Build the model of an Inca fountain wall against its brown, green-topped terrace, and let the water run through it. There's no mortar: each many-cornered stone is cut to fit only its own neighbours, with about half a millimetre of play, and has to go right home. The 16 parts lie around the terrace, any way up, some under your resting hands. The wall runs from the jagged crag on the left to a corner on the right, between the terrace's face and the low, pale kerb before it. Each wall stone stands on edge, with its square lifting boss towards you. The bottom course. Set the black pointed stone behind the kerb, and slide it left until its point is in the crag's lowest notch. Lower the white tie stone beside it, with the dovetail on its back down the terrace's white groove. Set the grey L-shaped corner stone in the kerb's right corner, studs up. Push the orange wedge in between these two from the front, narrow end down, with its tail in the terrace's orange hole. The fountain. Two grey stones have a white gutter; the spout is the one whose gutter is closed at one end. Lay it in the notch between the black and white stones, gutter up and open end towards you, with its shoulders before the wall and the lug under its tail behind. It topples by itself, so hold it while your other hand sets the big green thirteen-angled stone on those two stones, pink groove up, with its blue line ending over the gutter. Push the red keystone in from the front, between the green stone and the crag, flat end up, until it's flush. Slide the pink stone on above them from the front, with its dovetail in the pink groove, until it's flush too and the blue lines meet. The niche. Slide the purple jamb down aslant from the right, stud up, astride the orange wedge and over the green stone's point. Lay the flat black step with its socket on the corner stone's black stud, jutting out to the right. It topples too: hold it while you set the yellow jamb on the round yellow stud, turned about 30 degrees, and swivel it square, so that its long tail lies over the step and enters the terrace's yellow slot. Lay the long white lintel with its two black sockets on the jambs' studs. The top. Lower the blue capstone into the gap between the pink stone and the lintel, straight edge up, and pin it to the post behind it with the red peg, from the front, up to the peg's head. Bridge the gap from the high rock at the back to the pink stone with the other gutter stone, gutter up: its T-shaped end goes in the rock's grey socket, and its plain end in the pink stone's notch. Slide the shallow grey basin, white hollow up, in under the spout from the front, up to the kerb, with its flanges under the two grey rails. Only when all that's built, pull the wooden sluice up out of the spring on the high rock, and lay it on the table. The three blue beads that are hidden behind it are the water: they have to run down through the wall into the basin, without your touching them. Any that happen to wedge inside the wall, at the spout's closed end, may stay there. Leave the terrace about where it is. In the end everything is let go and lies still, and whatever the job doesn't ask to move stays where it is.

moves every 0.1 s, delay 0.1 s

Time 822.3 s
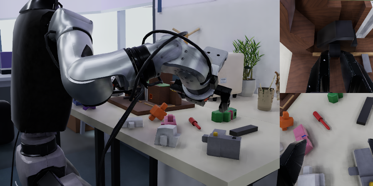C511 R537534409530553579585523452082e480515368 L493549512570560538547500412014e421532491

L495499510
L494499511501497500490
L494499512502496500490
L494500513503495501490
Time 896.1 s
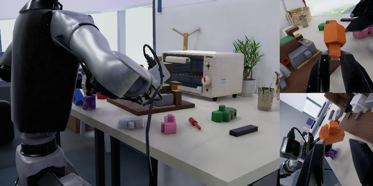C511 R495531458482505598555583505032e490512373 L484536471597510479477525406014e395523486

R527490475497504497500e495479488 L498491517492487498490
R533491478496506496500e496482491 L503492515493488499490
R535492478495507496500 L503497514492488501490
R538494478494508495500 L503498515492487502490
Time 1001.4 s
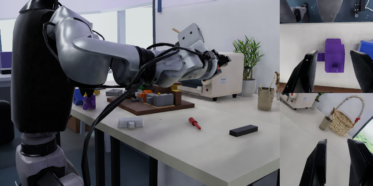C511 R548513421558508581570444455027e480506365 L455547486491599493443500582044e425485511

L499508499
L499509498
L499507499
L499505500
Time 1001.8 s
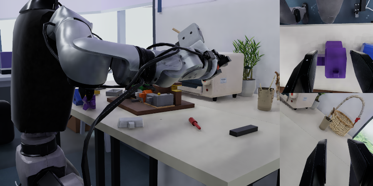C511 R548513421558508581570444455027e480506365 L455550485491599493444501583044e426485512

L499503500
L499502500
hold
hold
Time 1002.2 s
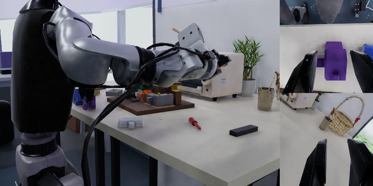C511 R548513421558508581570444455027e480506365 L455550485491599493444501583044e426486512

L499501499500500501471
L500501499500500500471
L500501500500500500482
L500501500500500500489
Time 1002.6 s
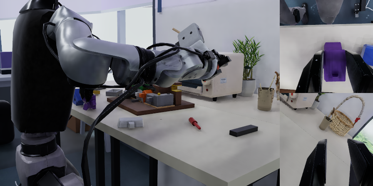C511 R548513421558508581570444455027e480506365 L455550485491599493444500583028e426486512

L500501500500500500489
L500500500500500500489
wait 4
R498499501498494494500 L500495500
R495498501496489489500 L500489500
R491498503494485485500 L503478499500504494490
R488501504493484485500 L505470496498510489490
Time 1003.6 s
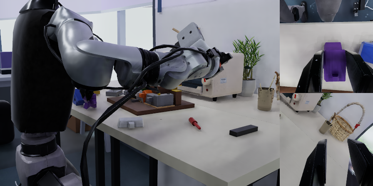C511 R547512422552505585568438462027e482508366 L456549486492600495444500583028e425485511

R485501508493483485500 L511465496498513485490
R483501510493484485500 L515465494497515484490
R480502513493484485500 L520465493497515484490
R478502514493483485500 L523466493497515484490
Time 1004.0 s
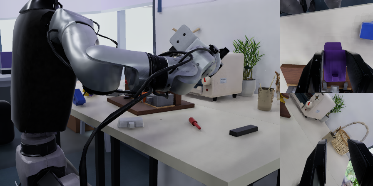C511 R543510425535503593561423480027e485510369 L460537486509599494457509590028e420480510

R476502517493483485500 L526468493497515484490
R474502518493483485500 L528469495497514483490
R472502520494484485500 L530473495497514483490
R471501522494483485500 L531477496499513482490
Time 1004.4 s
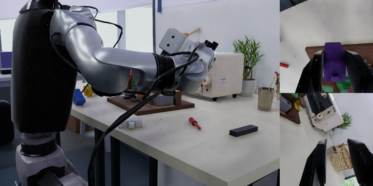C511 R534510432515507599546411499027e489511371 L469526483527595486479520596028e420478509

R469501524494483485500 L530484497499513482490
R469501524493483485500 L528488497499513482490
R468502525493483485500 L524497497500513482490
R468502525493483485500 L522502497500513481490
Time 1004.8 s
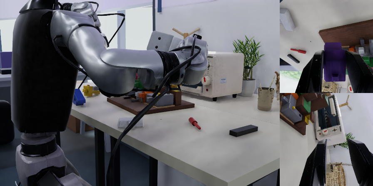C511 R526509439500511599530405511027e491511373 L477523481540589479496525597028e422478510

R468502525493483485500 L515501498501509486490e497511502
R468503525493483485500 L510497501502505491490e499507502
R468503525493483485500 L507493500501502495490
R469504525493483486500 L504493501501501497490
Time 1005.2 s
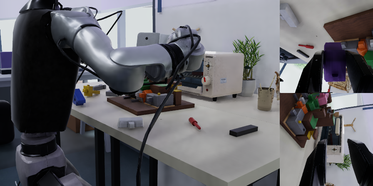C511 R516508448483521596507403522027e495511376 L481525480549583474508526596028e421481510

R470505524493484486500 L502496501
R471505524493484486500 L502496501
R472506522493484486500 L502497501
R473506521492484486500 L501498501
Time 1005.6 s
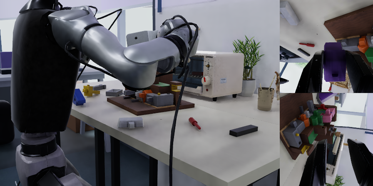C511 R506508456470532590484405528027e501510382 L481524480550583473509526596028e421481510

R475507519492484486500
R477506518492484487500
R485507512494489492500
R487507509494490492500
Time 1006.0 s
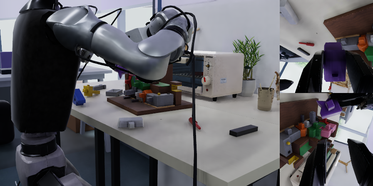C511 R498508463460544580462412530027e506507390 L481524480550582474509525596028e421481510

R489506508495490492500
R488503509496489491500
R491505508496490492500
R492505506495491491500
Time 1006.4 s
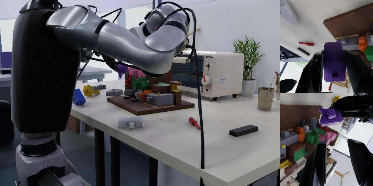C511 R494509466456553572449419529027e510505397 L481524480550582474509525596028e421481510

R493504506495491491500
R494503505496492493500
R493503505496489492500
R493504504495486489500
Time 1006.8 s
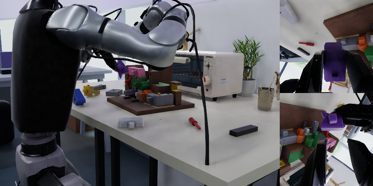C511 R492510468456561566438426527027e511502402 L481524480550582474509525596028e421481510

R495503503496489491500
R497503501497495496500
R498502500
R497499501
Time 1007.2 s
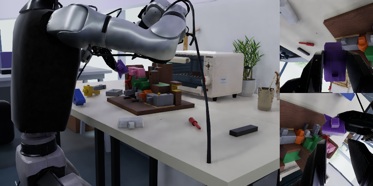C511 R492511468455567559430433523027e512499406 L481524480550582474509525596028e421481510

R498499501
R498499501
R498499501
hold
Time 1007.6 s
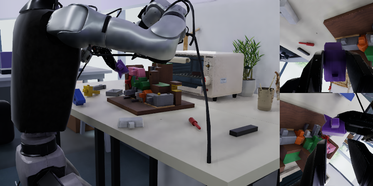C511 R491511468455567559430433523027e512499406 L481524480550582474509525596028e421481510

hold
hold
R495507506500499500500
R492512510499498500500
R493514510
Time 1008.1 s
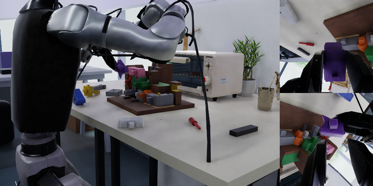C511 R490512470454567558430432522027e512500407 L481524480550582474509525596028e421481510

R495512509
R496512508
R495510507
R497508506
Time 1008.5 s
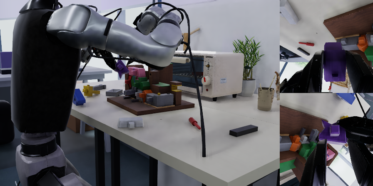C511 R488516473453568557430433522027e511503411 L481524480550582474509525596028e421481510

R498505504
R498504504
R498504504
R497505505
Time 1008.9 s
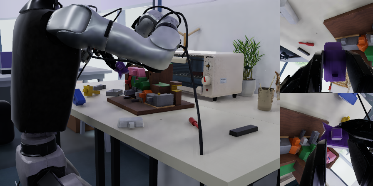C511 R486518474454568557429433523027e511505412 L481524480550582474509525596028e421481510

R498504504
R499503503
R500501502
hold
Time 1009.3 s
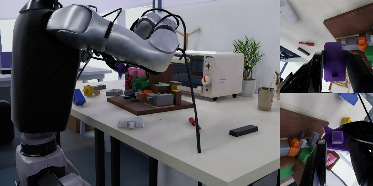C511 R486519475454568557429433523027e510506413 L481524480550582474509525596028e421481510

R500500501501501500478
R500500501501501500478
R500499500501500500489
R501500500500500500493
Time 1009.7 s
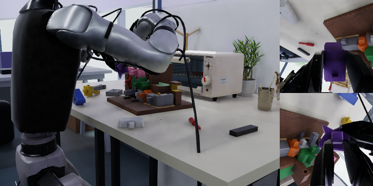C511 R485520476454568557430433523014e510507413 L481524480550583474509525596028e421481510

R501500500500500500493
R501500500500500500493
hold
hold
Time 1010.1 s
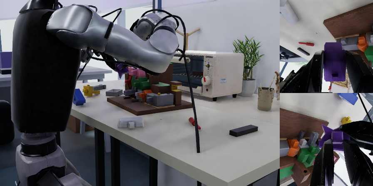C511 R485519476454568557430433523014e510507413 L481524480550582474509525596028e421481510

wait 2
L500500500500500500521
L500500500501500500521
L500500500500500500515
hold
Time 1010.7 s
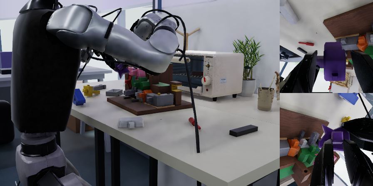C511 R486520476454568557430433523014e510507413 L482524481551582475509524597047e421481510

hold
hold
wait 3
L498497501
L496494502
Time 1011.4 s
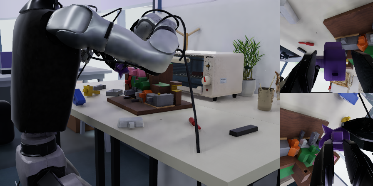C511 R486520476454568557430433523014e510507413 L482524480550582474509525596047e421481510

L491486504
L487479504
R502494497500505506490 L484475505
R504489494500510512490 L483475504
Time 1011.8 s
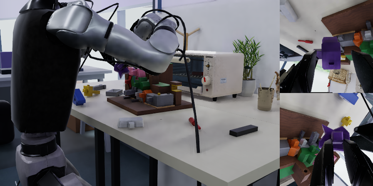C511 R486519476454568557430432523014e510507412 L479519483551582476508523597047e418479509

R505486494501512514490 L489472510
R503486496502510513490 L495468515
R502487497502509512490 L500465520
R502491498501506508490 L499477515
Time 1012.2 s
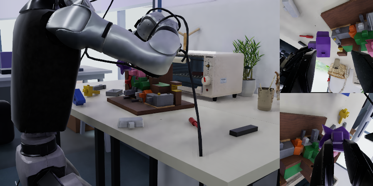C511 R488516474453561564443424532014e510507407 L476508487552582476509523597047e416476508

R503490499502509509490 L504483502492501498500
R504489498504512512490 L510485490485503495500
R507489498505516514490 L517479484481505491500
R507489500507517514490 L519477484480504490500
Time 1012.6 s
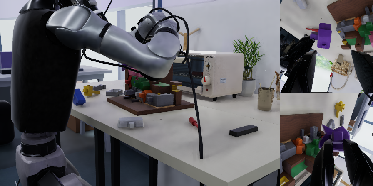C511 R489513473455554571457417536014e509509403 L478502487553577465512534593047e419476509

R508492503508518512490 L520474484480503489500
R509496504508518511490 L519473484479503489500
R510500505509519509490 L519472485479503489500
R511504506510519508490 L518471486479503489500
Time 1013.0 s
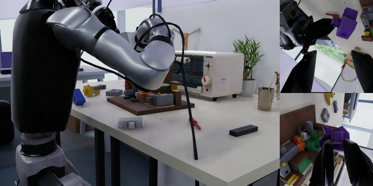C511 R492512473463542583479409536014e505514396 L484494482558560445521554581047e422478510

R511508509511519506490 L517468487479503489500
R511510510512519505490 L516467488478502489500
R512515512512519503490 L515465488477502489500
R512517512512520502490 L514464489477502489500
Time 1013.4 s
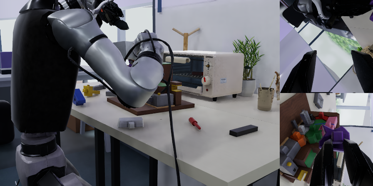C511 R496516476483527595497404527014e497524393 L491484477563535431530571563047e426481511

R512521514511519501490 L514463491477502490500
R510524515511518500490 L513462494477501490500
R511527517511518498490 L512462498477500490500
R511529518511519498490 L511462501477500490500
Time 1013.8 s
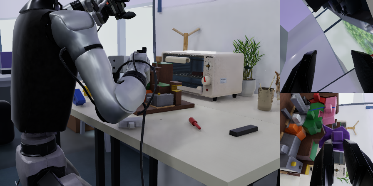C511 R500522481502515599503401515014e488531394 L496474475564513425538580546047e429483511

R510529520511518497490 L511461503476499490500
R509528522510517496490 L510461504476499490500
R503520515506510496490 L509462508476498490500
R497511507502504497490 L508463510477498490500
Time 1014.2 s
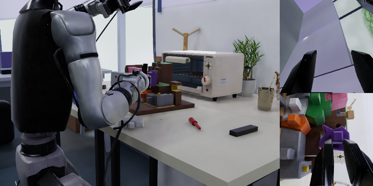C511 R506532488526501596503400500014e479537400 L501462477566483427546586522047e432486512

R494503501 L508464515477497491500
R495502500 L507465517476496491500
R495502500 L506467520476496492500
R495502500 L505468522476495492500
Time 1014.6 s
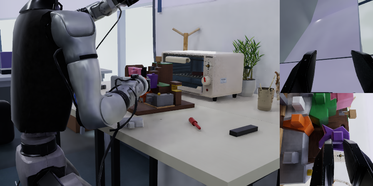C511 R506533488527500596501400500014e478538401 L505453484568459439553585502047e434488512

R495501501 L504471523477495492500e508511500
R495499501 L504474527477494493500e507512500
R495498501 L502476528478494493500
R496498501 L501477531478493493500
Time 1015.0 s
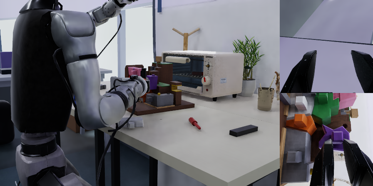C511 R505534488528501596501400501014e478538401 L507447492569443456558580486047e435492512

R498499501 L501481532478493494500
L501484533477493495500
L500488534478493496500
L499492535478493496500
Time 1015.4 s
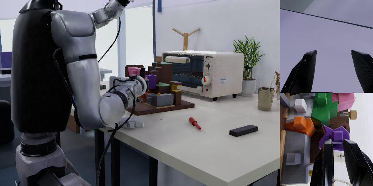C511 R505533488527501596501400500014e478538401 L509442504569431480564572473047e436494511

L497496536478492497500
L497499536478492497500
L496502536478491498500
L495505536479491499500
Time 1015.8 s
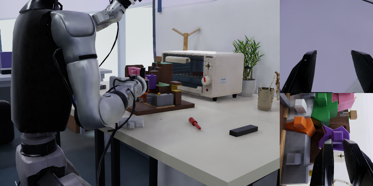C511 R505534488527501596501400500014e478538401 L509443518569428507569562463047e436497511

L494509536479492500500
L493511535479492500500
L492515533479492500500
L491518532479492501500e499510499
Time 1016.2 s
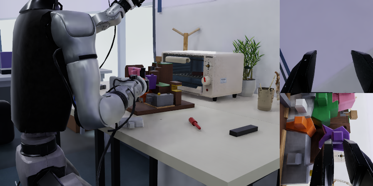C511 R505534488527501596501400500014e478538401 L507450534568436536573552456047e435499511

L494511519486495500500e501508499
L492510517487496500500
L490514519485495501500
L492512514488496501500
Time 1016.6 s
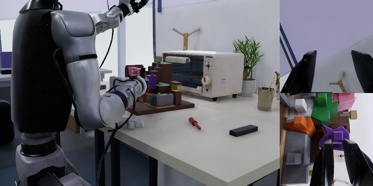C511 R505534488527501596501400500014e478538401 L505456541566445551575546453047e435502511

L491513514487496501500
L490518516486496502500
L491515513488497502500
L490516512488497502500
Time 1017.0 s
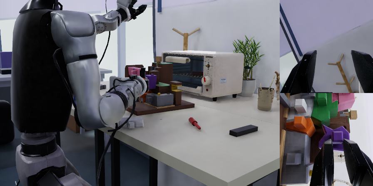C511 R505534488527501596501400500014e478538401 L502465548564458565577540450047e433503511

L488519513486496502500
L490516510488497502500
L489517508487497502500
L487522507485497502500
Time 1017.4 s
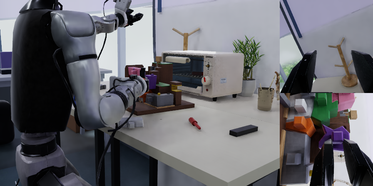C511 R505534488527501596501400500014e478538401 L499473554562473574578535448047e431505510

L489518505488498502500
L488519503487499502500
L487523503485499502500
L489518502488499502500e496508498
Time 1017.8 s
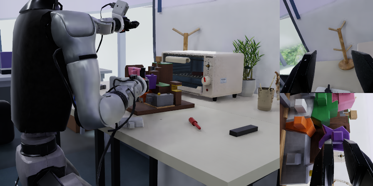C511 R505534488527501596501400500014e478538401 L494483557560490580578529445047e429507510

L488518499488500501500
L486524498485500502500
L488518498488500502500
L489518495487501501500
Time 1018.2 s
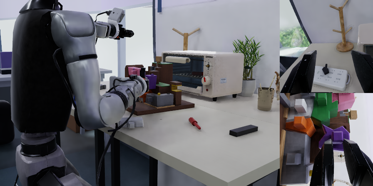C511 R505534488527501596501400500014e478538401 L489494558557507582579522442047e426510509

L486523493484502502500
L489518493488502501500
L489517489487503501500
L487522487484504501500
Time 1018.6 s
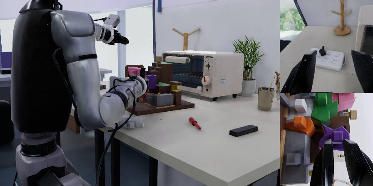C511 R505534488527501596501400500014e478538401 L483503557557525578578513439047e423512508

L491516488487503501500
L490515486487504500500
L488519482485506500500
L485523477481508499500
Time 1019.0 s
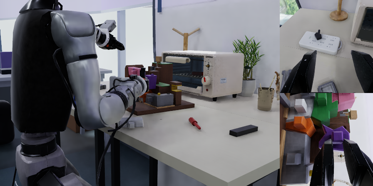C511 R505534488527501596501400500014e478538401 L479511554558539572577504436047e421514507

L486520474480509499500
L487517471480511498500
L487517471480512498500e473495495
L492509479487509497500e475492496
